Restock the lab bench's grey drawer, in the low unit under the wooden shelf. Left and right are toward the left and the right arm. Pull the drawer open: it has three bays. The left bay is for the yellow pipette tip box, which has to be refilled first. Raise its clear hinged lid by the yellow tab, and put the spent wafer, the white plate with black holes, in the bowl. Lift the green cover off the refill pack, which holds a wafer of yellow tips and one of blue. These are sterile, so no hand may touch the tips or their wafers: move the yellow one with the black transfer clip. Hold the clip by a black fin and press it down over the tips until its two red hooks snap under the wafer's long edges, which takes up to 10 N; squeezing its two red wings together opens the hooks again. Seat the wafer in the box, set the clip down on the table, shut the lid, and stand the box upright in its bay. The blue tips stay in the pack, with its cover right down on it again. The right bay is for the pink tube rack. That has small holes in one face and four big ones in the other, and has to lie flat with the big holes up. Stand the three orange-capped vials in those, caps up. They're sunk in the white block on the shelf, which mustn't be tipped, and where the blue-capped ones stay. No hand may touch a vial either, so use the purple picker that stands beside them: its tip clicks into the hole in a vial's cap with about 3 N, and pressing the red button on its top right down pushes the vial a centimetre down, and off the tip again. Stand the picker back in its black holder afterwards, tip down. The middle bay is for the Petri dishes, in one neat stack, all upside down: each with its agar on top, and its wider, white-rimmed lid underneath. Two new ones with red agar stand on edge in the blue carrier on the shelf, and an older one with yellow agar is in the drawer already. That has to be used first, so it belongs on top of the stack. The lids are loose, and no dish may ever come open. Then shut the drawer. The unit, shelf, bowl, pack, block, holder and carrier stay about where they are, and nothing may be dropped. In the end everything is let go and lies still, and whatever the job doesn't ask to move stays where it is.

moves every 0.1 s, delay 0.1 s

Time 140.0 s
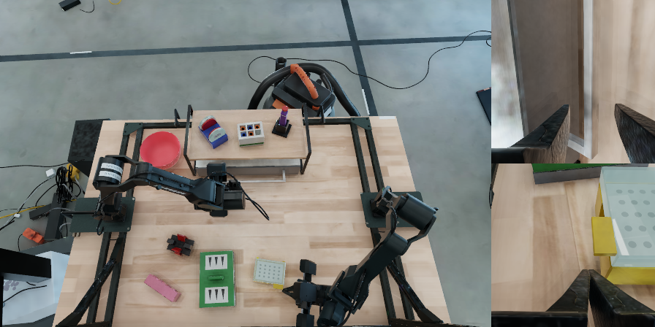C565 R525754256422562512515500599000 L475748348510577563501563422033

R492489502 L500505505501500500481
R498484503 L500502502501500500481
R501477505 L500500494498500500488
R501473506 L500501488496500500500
R502472510 L500501481494500500500
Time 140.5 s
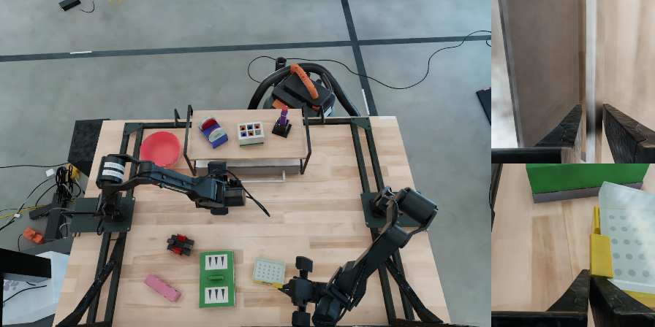C565 R522747258422562511514500599000 L475750348510578562501562422015

R502474513 L500501478492500500500
R503479516 L501501470488501500500
R503483517 L501500464486501500500
R503488514 L500500470488500500500
R503490514 L500501469488500500500
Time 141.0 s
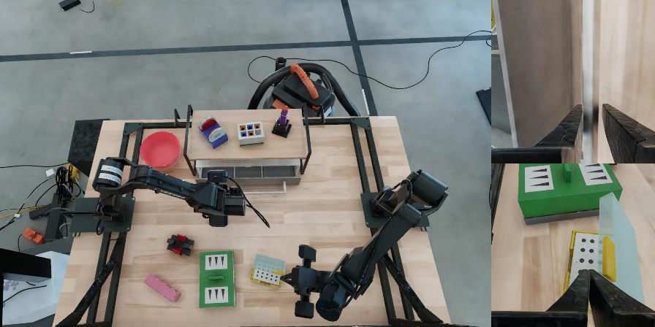C565 R523735265422562511514500599000 L475750335510587548501548413015

R503491517 L501501465486501500500
R503493516 L501500467487501499500
R503495518 L500501465486501500500
R503496520 L500501463485501500500
R503498519 L500500467487500500500
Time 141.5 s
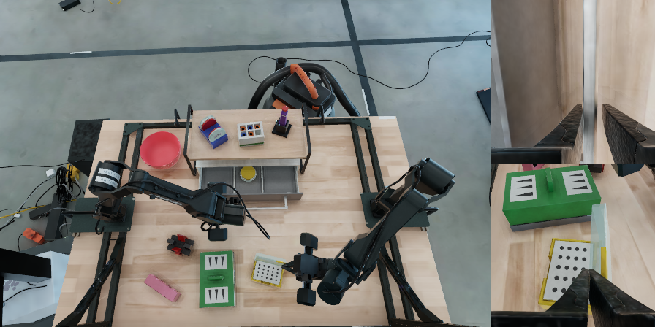C565 R524731273422562511514500599000 L475750320510595529502529404015

R503500520 L500500466487500500500
R504502523 L501500464486500500500
R504502518 L500500472489501500500
R504505519 L500500478492501500500
R504507523 L500501482493500500500
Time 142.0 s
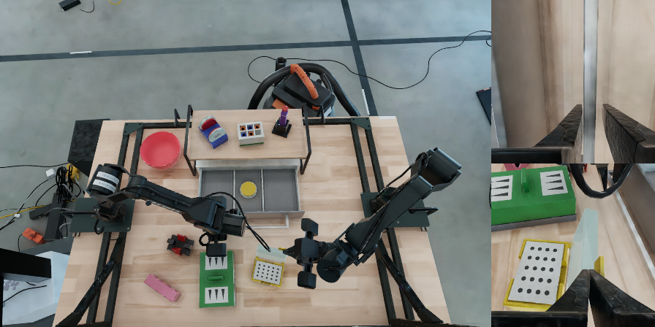C565 R526731283422562511515501599000 L475750304510599508502507400015

R504512524 L500500482493500500500
R504513520 L500501483494500500500
R503513515 L501500490497501500506
R502512513 L500500496499501500506
R501507507 L500487499
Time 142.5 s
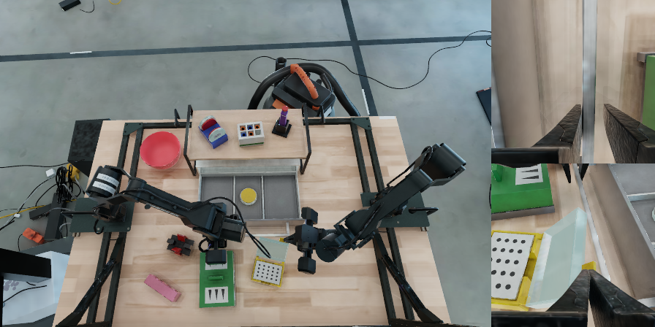C565 R527736292422562511515501599000 L476750298510600500502500400018

R501502502 L499476500
R507495499 L508469494500501497540
R513488498501500499500 L516470488500502495540
R514487499 L518475488500502495533
R518487498500497499526 L522483485501502495514
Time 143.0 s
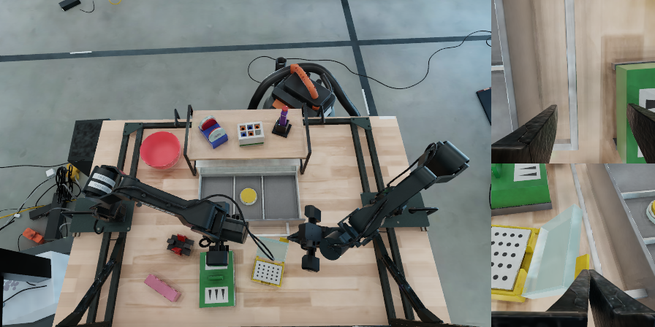C565 R532734293423562511514499599000 L480737294515599499499499400060

R524487496500494498526 L527491482501503494505
R528487496500492498520 L531492478501504492500
R519493498500495498500 L519495487501503495500
R516496498500493498500 L519495487501502495500
R519496497500490498500 L525494483501503494500
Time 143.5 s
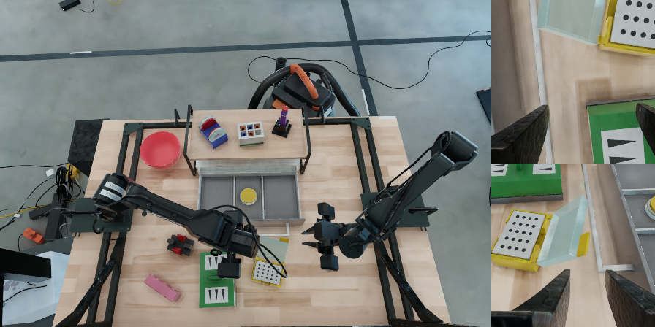C565 R541729292423564504505500600026 L491735286523597500495501400065

R523496495500488497500 L531491479501504492500
R515499498500493498500 L519494486501503495500
R510499498500495499500 L517496487501503496500
R509499499500496499500 L520495486501502495500
R509499499500496499500 L521494486501502495500
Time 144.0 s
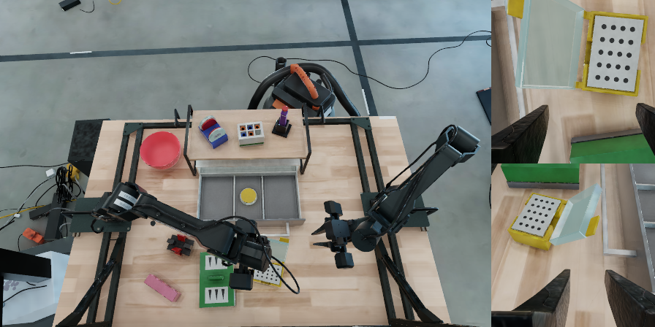C565 R549727290425566494492500600026 L502732279532595500490503401065

R507499499500496499500 L517495489500502496500
R505499499501497499500 L512496492500502497500
R503500500 L510497493501502497500
L508498494
L507499495501501498500
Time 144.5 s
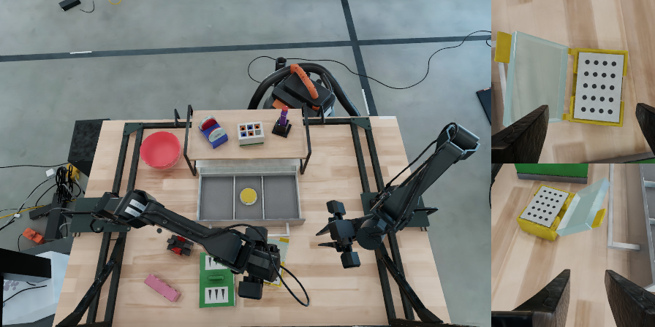C565 R551727290427568490487500599026 L510731274538592499487505401065

L506499497
L505499497
L504498497500501499500
L504497496
L504499497
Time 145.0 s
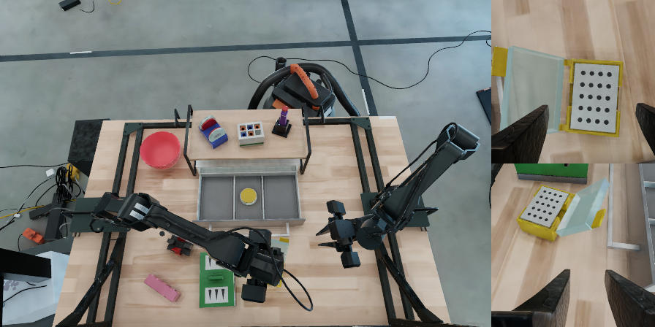C565 R551727290427568491487500599026 L513730272540592499486505401065

L504499498500501499500
L501500499
hold
hold
hold
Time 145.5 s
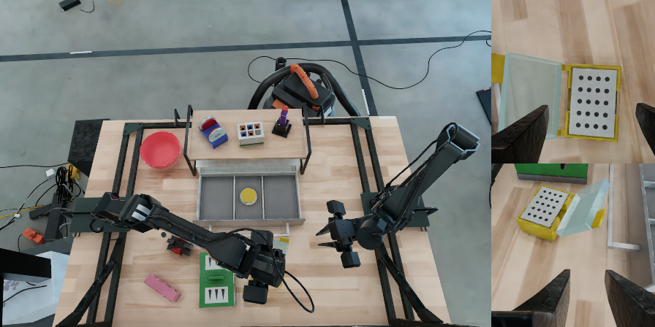C565 R551727290427568491487500599026 L513730271540591499485506401065

hold
L501509498500501500500
L502519499501503501500
L503529498501505502500
L504534497501506502500
L503531498501504502500
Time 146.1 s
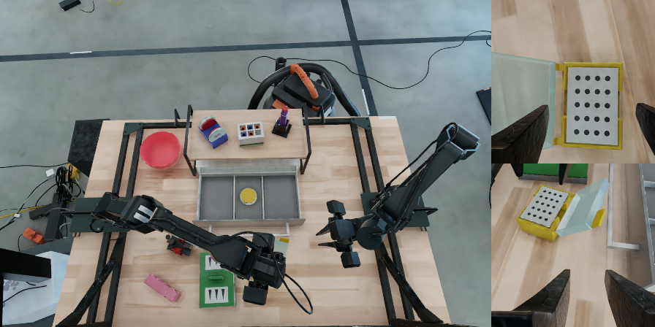C565 R551727290427568491487499599026 L514738271539592498481506402065

L502525499
L501520500
L500519499
L501514499
L501510500
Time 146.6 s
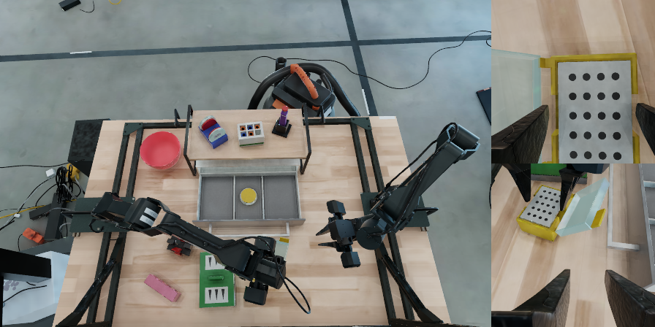C565 R551727290427568491487499599026 L515749270538592498478507403065

L500505500500501500460
L499502501500500500460
L499501500500500500460
L500501500499500501460
L500501500500500501460
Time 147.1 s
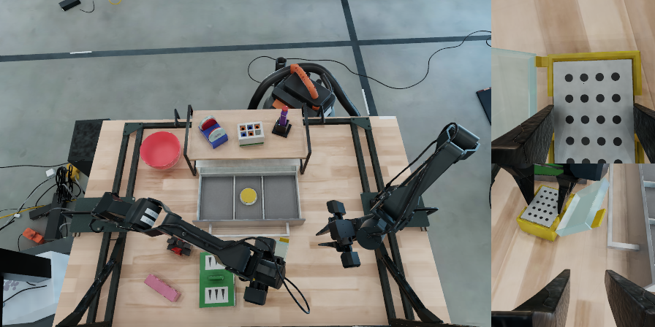C565 R551727290427568491487499599026 L515751270538592498478507403056

L498490501
L496479502
R491499496 L485481509
R482500494499501499500 L475487516499498501490
R480500493 L472495517
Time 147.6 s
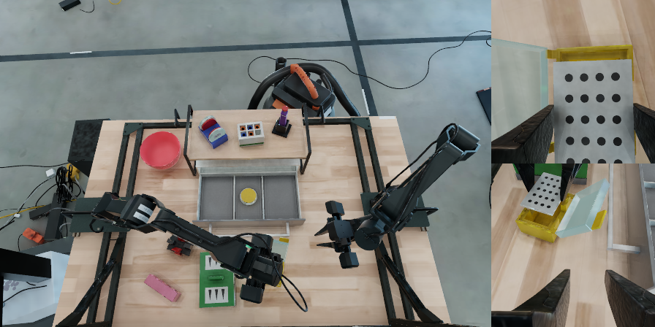C565 R548727289427568491487500599026 L509745274537593498478506403056

R475501492500500498500 L472494517500498502490
R469501491501500498500 L470493518500498502490
R466501489500501498500 L469493519500498502490
R477501492 L479495513
R476500492 L479495513500498501490
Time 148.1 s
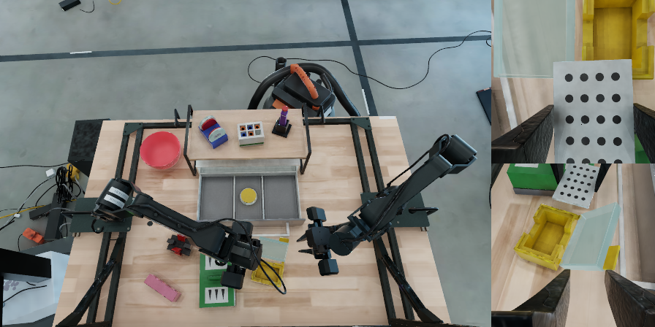C565 R536727285429570492489500599026 L496741281535594499481506402056

R471501491500501498500 L473495515500498502490
R465501489 L469493519500497502490
R476501492 L479495514
R476501492500501498500 L478495513500499502490
R471501491 L473494516500498502490
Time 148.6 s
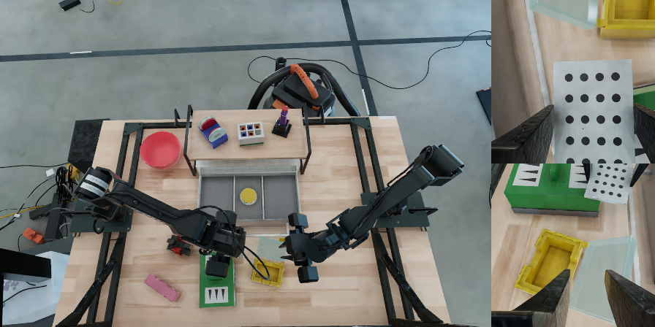C565 R522728281431572493490501599026 L484738289533594500485505401056

R465501489500501498500 L469493519500498502490
R476501492 L479495513
R476500493500501498500 L479495513500499501490
R471501491 L473494516500498502490
R466500489500501498500 L469493519500497502490
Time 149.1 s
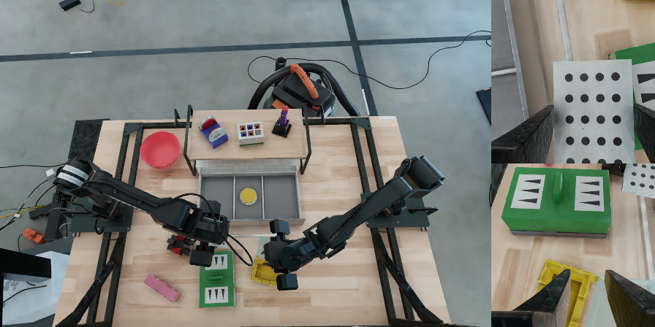C565 R507729276433574494492501600026 L470734297530595501488505401056

R476500492 L479495513
R477501492 L480496515501499501490
R471501491500500498500 L475495519500498502490
R465500489500501497500 L471495524500498502490
R476500492 L480496516
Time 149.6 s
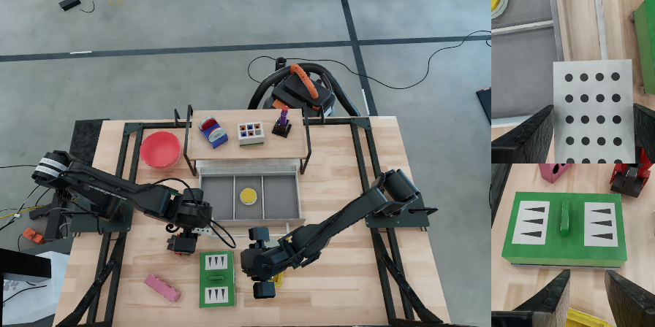C565 R494729272435576495493501600026 L459731305528596503491505401056

R477500493 L482497517500499502490
R472501491500501498500 L479497523500498502490
R467500490 L475497528501497502490
R477500493 L483499519
R484501494 L485500520500498502490
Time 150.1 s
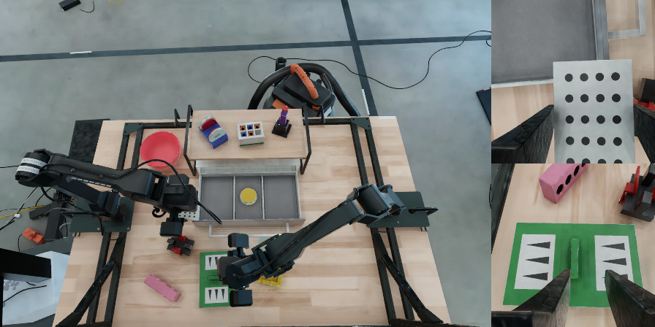C565 R480729268437577496495501600026 L449730316525597504494505400056

R485500495500501499500 L483500527
R483501495 L480500532500498502490
R488501496 L486500522
R495500499 L487502522501498502490
L487502528
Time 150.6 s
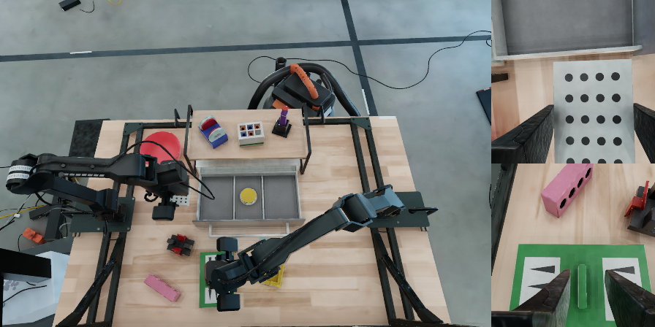C565 R473729266437578497495501600026 L441730328523597504497505400056

L484503534500498502490
L489501523
L489501523500498501490
L487502529501498501490
L484503534500498502490
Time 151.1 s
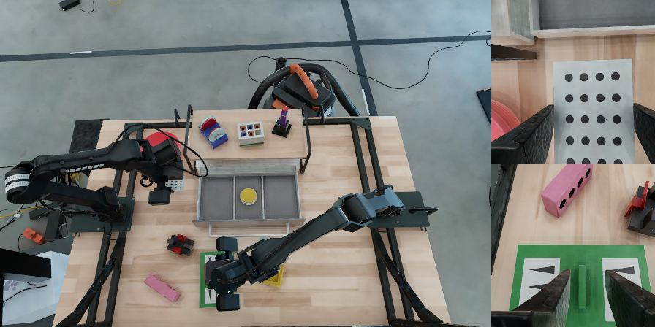C565 R473729266438578496495501600026 L435731341521598505501505400056

L489502524
L490501524500498501490
L488501529501498501490
L485502534501498501490
L490501524
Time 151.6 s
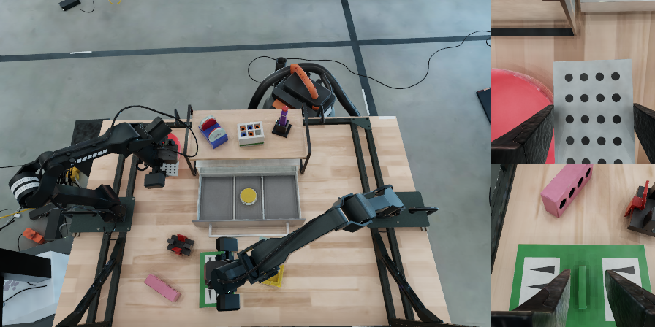C565 R473730266438578496495501600026 L428732356519598506504505400056

L489501524500498501490
L487501529500498502490
L484502534501497502490
L490501524
L490506523500499501490
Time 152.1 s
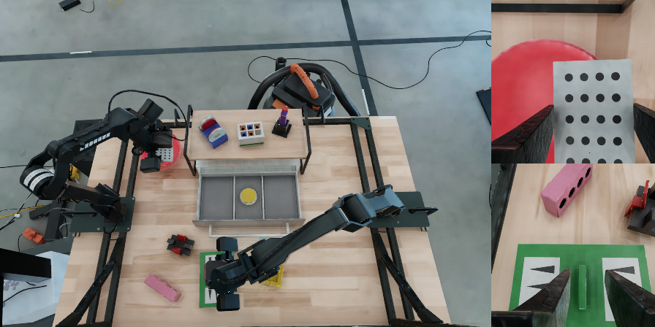C565 R473730266438578496495501600026 L422733369516598507507506400056

L488509528500499501490
L488510527500498502490
L494516515
L498521506
L499521503
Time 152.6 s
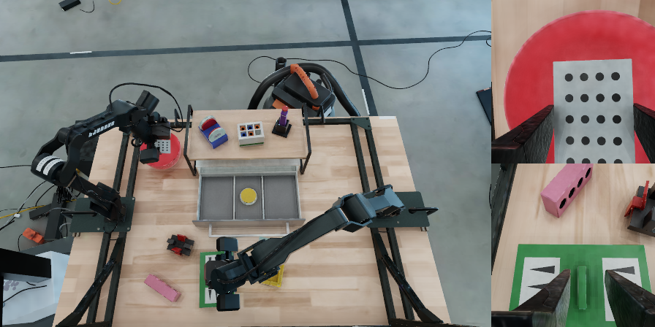C565 R473730266438578496495501600026 L417739379515599507509506401056

L500515502
L500512501
L500510500
L500509500
L500507500
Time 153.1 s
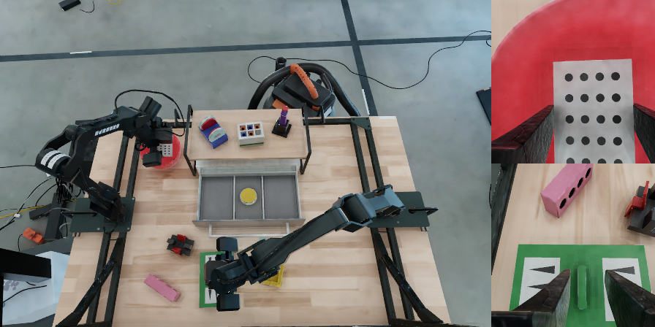C565 R473729266438578496495501600026 L417746380515599507509506401056

L500506501
L500506500
L501505501
L500505500
L500504500
